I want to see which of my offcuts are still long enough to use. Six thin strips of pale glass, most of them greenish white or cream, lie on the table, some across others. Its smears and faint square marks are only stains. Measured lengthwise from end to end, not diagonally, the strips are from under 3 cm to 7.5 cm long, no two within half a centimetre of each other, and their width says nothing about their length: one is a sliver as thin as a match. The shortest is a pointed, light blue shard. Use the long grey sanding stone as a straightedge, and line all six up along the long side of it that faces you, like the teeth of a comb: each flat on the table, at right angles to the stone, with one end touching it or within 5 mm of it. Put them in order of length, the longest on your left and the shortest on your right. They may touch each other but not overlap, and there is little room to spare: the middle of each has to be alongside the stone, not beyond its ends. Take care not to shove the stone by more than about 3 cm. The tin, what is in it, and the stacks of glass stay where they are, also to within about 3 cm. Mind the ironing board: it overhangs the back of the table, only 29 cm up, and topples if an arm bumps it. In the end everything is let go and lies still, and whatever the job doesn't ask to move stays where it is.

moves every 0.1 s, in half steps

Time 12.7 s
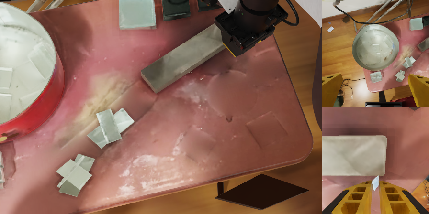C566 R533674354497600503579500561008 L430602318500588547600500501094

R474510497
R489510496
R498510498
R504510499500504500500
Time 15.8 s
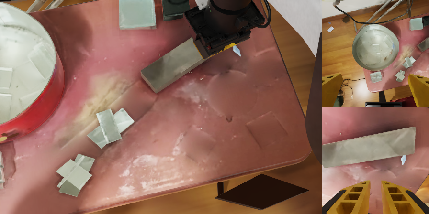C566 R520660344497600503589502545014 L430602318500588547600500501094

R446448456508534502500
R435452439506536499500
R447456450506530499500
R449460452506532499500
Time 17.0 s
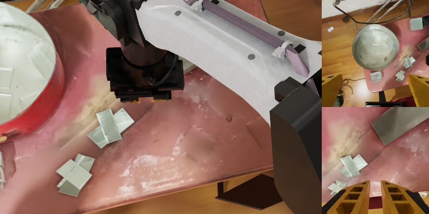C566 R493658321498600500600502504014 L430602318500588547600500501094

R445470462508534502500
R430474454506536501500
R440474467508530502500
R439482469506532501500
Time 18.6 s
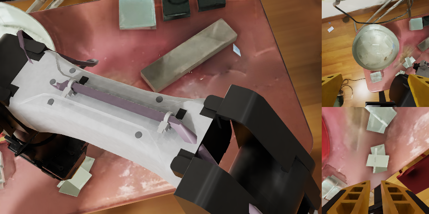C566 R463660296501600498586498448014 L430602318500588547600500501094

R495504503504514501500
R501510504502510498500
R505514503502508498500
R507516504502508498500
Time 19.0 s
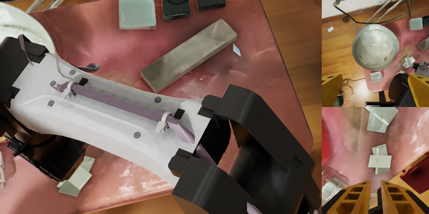C566 R463661296500600499583499445014 L430602318500588547600500501094

R509516506501508496500
R509510508501508496500
R505504507502506498500
R503502505
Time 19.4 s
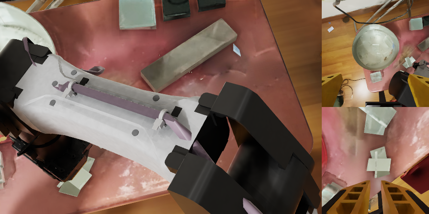C566 R464663297501600498582498443014 L430602318500588547600500501094

hold
hold
hold
hold
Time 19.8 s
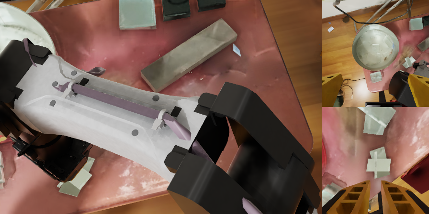C566 R464663297501600498582498442014 L430602318500588547600500501094

hold
R502498502
hold
R502498502
R502496502
R502496502
R499496504
R499496504
R500514502
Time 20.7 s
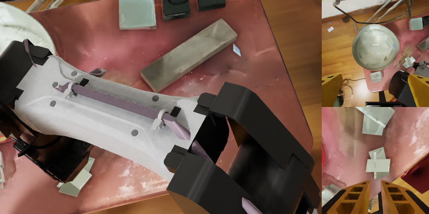C566 R464664297501600498581499442014 L430602318500588547600500501094

R500530502502502500500
R504538501
R504534499501504496500
R504532499
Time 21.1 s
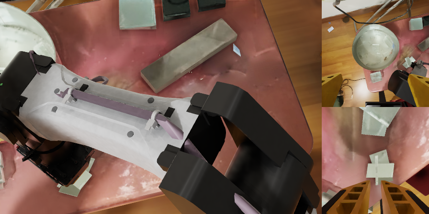C566 R464669297500600499580500440014 L430602318500588547600500501094

R504530499
R502526498
R502524498501502496500
R502518500
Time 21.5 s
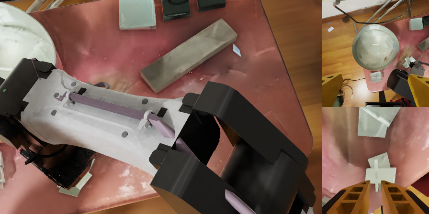C566 R464672297500600499579499439014 L430602318500588547600500501094

R504518501501498496500
R503520503502494498500
R504518501
R506512501501496496500
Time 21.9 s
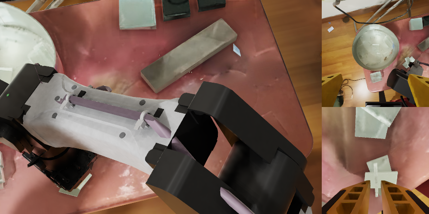C566 R464674297500600499579499439014 L430602318500588547600500501094

R504506501
R502504502
R502504502
R502504502
R502504502
R502504502
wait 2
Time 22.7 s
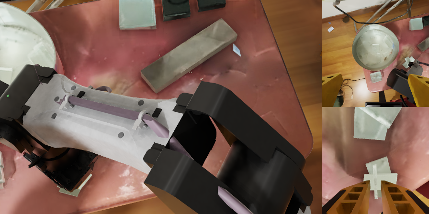C566 R464675297501600499580499440014 L430602318500588547600500501094

hold
hold
hold
R498500502500498500495
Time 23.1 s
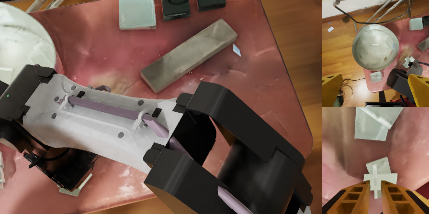C566 R464675297501600499580499440012 L430602318500588547600500501094

R498500502500500500495
R498500502500500500495
R498500500500500500495
hold
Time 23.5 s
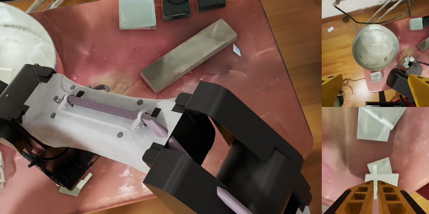C566 R464675297501600500581499441004 L430602318500588547600500501094

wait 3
R491466504504500509505
R484432507508500518500
R495400513509490516500
R504370519507480514500
R526384532508468512500
R544416544505460513500
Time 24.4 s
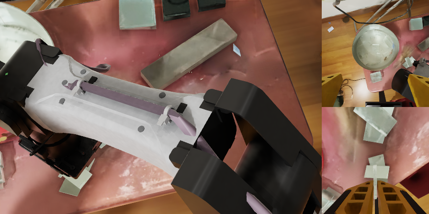C566 R467664300500600500586500449004 L430602318500588547600500501094

R552448536504464509500
R562466536503458505500
R566472536503454505500
R557470530503460507500
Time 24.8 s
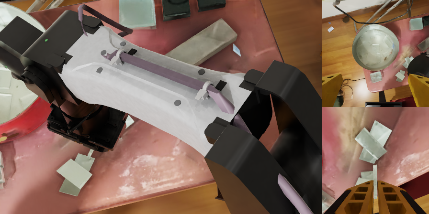C566 R477663307501600499594498465004 L430602318500588547600500501094

R560468535504458509500
R559468539506454509500
R550470533506460509500
R554470536506458509500
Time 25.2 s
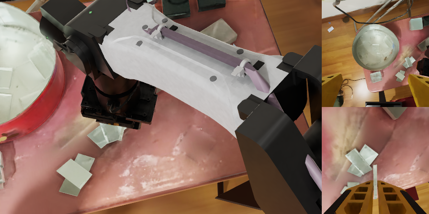C566 R486663314501600499598499483004 L430602318500588547600500501094

R560472537507454508500
R553470532505458507500
R556470534505456507500
R560472533505454507500
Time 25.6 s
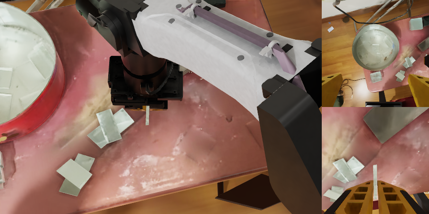C566 R496663321501600499600499502004 L430602318500588547600500501094

R556472526505460507500
R557468532505458507500
R555464540507454506500
R549464539507458508500
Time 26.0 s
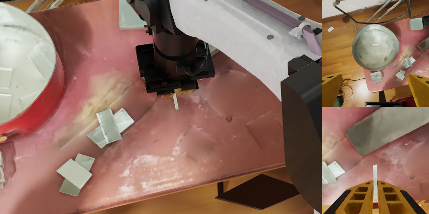C566 R506663327501600498598499520004 L430602318500588547600500501094

R550472543507456506500
R550480545505454505500
R545486540503458505500
R535506530500460502500
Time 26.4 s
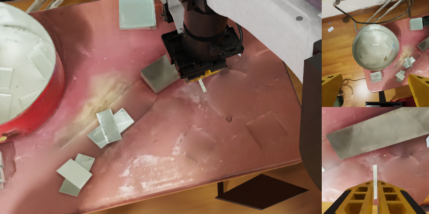C566 R515662334501600499592499538004 L430602318500588547600500501094

R521522517498462502500
R512526509497466503500
R510522508499472504500
R510514502499480504500
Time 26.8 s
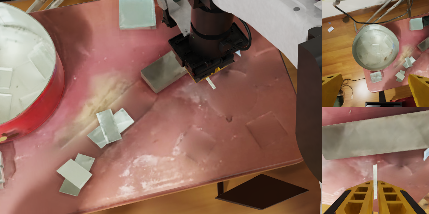C566 R517666336502600497585499553004 L430602318500588547600500501094

R508518493497486503500
R504520491497488503500
R504522489497490503500
R505520487496492501500
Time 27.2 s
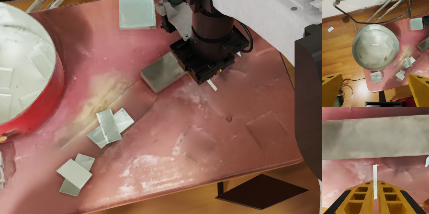C566 R518669336503600497581499558004 L430602318500588547600500501094

R505520487496494501500
R504520489498494502500
R502514488
R502508488
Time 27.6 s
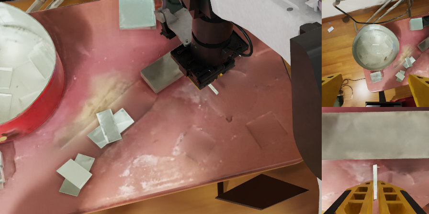C566 R518671336503600497580499561004 L430602318500588547600500501094

R502504490
R500504492
R500502492
R500502492
R500502492
R500502492
R500502492
R500502492
R500502492
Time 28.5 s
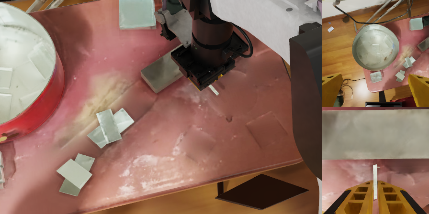C566 R518672335504600496579499561004 L430602318500588547600500501094

R500500492
R499496496
R498494500
R498492500
R498492500
R489500504503498505500
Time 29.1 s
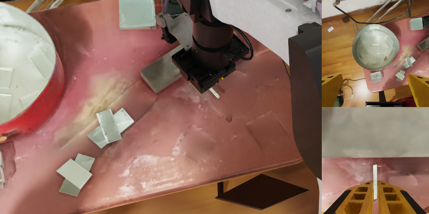C566 R519673335504600496579499561004 L430602318500588547600500501094

R480504506505496505500
R477508503503496505500
R480510498501496504500
R481512494499494504500
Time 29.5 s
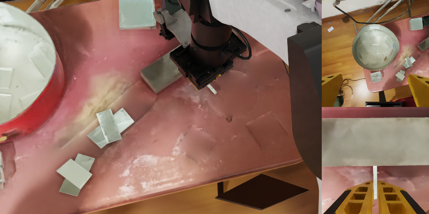C566 R518673337502600500579498561004 L430602318500588547600500501094

R487512493497496503500
R493512494497498503500
R497514495497500503500
R499512496
